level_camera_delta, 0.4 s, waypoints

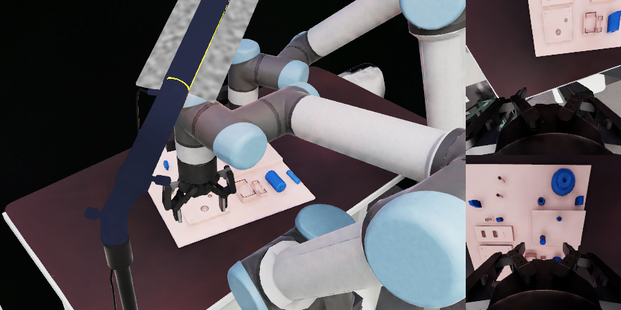R 21 843 1124, 0 100 0, 89 0 45, 85. L -70 743 769, 1 100 0, 94 -1 34, 85. Camera 925, 0 61 79, 100 1 0

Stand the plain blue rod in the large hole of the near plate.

R500501500500500500496 L501501499500500500500
